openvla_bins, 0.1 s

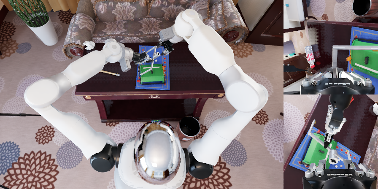R 101 -246 936, -27 15 95, -39 -92 3, 44. L 64 -202 988, 70 1 71, -68 31 67, 10. Camera 1054, 1 -46 -89

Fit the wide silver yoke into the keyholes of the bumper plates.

128 128 128 128 128 128 112 128 128 128 128 128 128 0
